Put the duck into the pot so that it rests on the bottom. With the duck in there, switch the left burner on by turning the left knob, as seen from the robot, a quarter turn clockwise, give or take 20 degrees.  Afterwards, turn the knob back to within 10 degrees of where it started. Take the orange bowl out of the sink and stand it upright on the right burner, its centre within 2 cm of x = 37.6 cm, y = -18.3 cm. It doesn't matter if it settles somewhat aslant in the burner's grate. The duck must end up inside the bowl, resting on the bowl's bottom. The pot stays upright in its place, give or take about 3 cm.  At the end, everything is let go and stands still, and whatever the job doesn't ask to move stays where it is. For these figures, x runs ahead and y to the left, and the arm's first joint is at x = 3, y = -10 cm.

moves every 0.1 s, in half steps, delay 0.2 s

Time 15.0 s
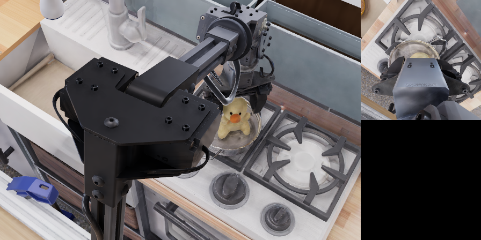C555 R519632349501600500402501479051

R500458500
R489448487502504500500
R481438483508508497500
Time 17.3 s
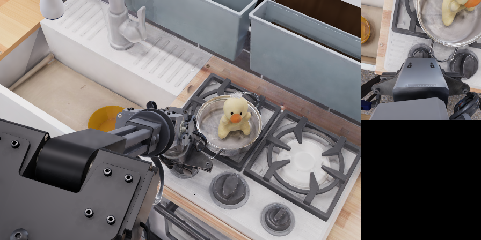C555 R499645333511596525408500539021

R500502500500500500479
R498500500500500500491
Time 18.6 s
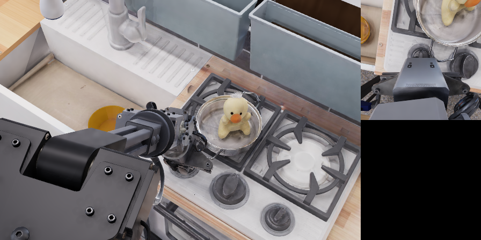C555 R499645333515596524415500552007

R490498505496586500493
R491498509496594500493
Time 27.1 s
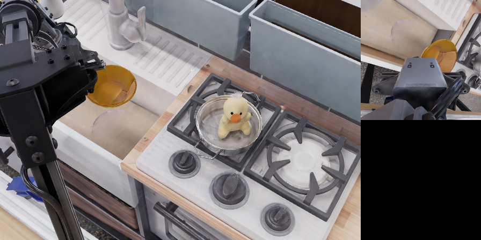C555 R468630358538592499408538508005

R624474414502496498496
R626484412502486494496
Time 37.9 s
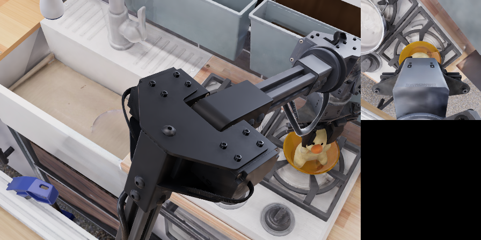C555 R546632336501600501402501480033

hold
hold
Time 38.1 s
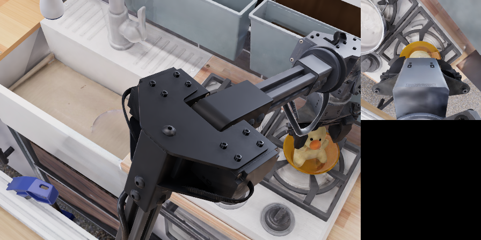C555 R546632336501600501402501480051

hold
R500482500
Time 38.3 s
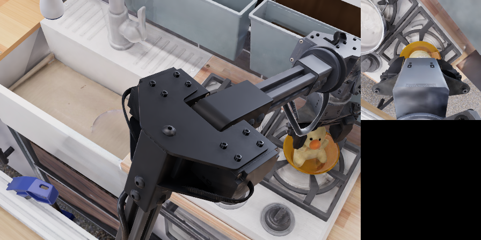C555 R546632336501600501402501480051

R500464498
R495434492
R491412489
R493416487502500498505
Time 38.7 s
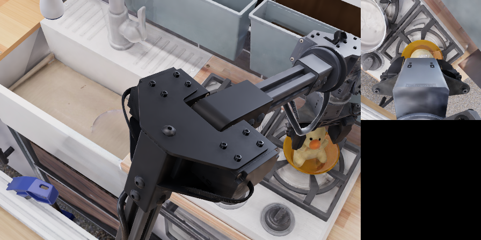C555 R545629335499600498402498480051

R491436487502500498505
R493466490
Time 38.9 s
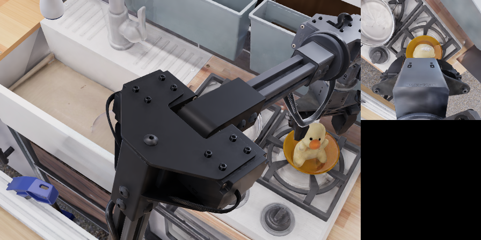C555 R544619334500600499402500480054

R498484494
R500490496
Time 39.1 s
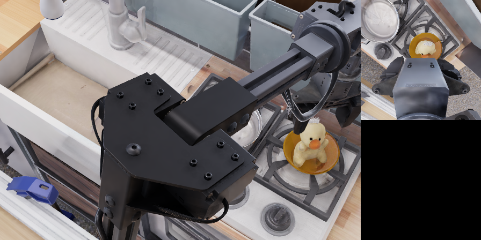C555 R543617333500600499402500480055

R500490496
R500492496
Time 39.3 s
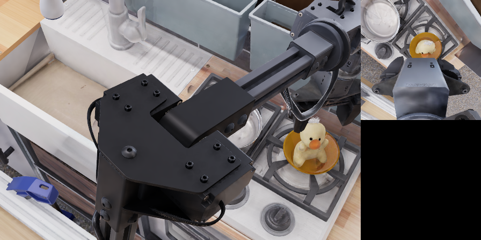C555 R543617333500600499402500479055

R500492496
R500492498
R500496498
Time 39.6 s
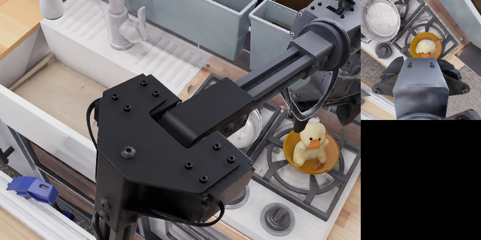C555 R543617333500600499402500479055

hold
hold
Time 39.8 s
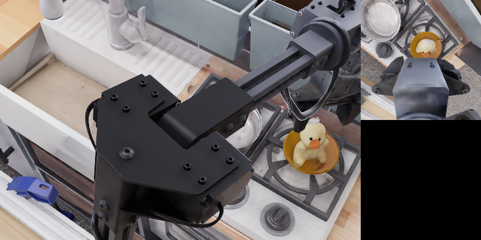C555 R543616333500600499402500479055

hold
hold
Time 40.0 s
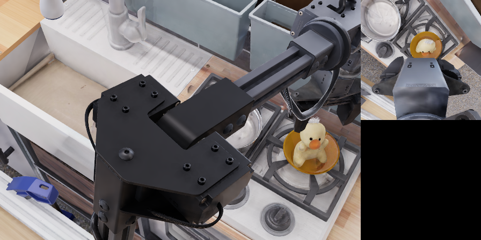C555 R543616333500600499402500480055

hold
hold
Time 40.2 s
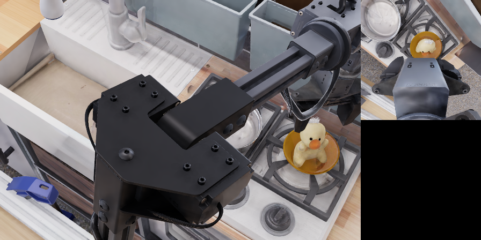C555 R543616333500600499402500480055

hold
hold
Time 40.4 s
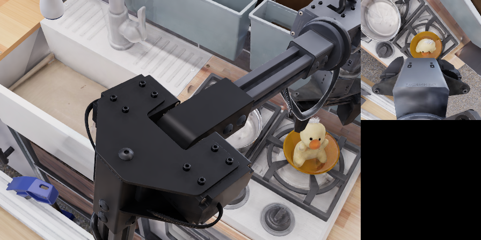C555 R543616333500600499402500480055

hold
hold
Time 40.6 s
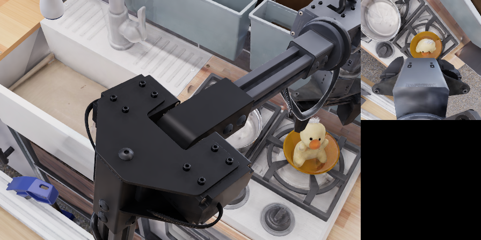C555 R543616333500600499402500479055

hold
hold
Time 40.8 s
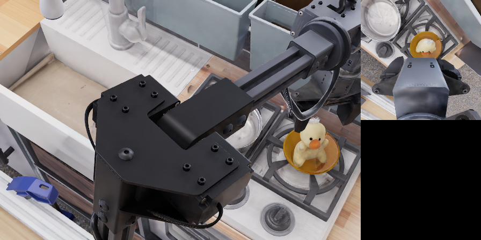C555 R543616333500600499402500479055

hold
hold
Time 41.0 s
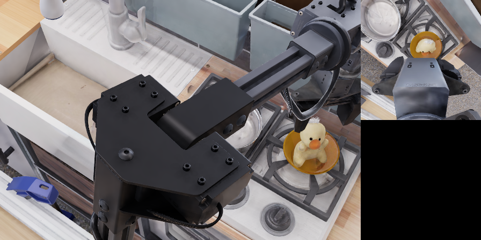C555 R543616333500600499402500479055

done
